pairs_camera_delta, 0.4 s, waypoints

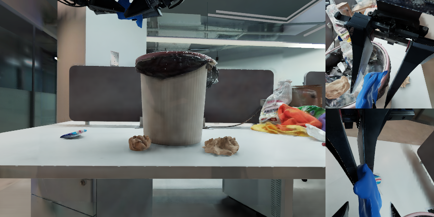R -79 -242 454, -86 39 34, 22 -31 92, 40. L -110 -256 450, 93 33 19, 14 19 -97, 5. Camera 112, 2 -100 -1

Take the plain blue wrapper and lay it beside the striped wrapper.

R: position x=+17 y=-8 z=-7 rotation rx=+0.2 ry=-0.1 rz=+0.2 grip=+1 | L: position x=-36 y=-11 z=-6 rotation rx=+0.2 ry=-0.9 rz=+0.3 grip=-5
